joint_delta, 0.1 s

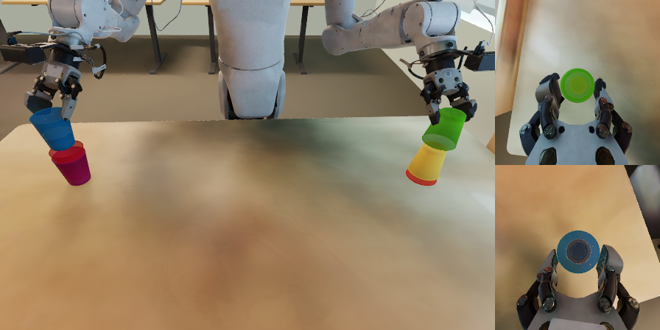R joints -105 -51 113 -127 -53 25 65, 387 -443 192, 67 -21 -71, -30 -95 0, 75. L joints 96 -79 -122 -120 64 -13 -69, 384 462 175, 69 11 -71, 15 -99 0, 60. Camera 972 -17 509, -78 2 -62, 2 100 1

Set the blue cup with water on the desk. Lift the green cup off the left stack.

R500500501499500500499486 L500500499497499501500486
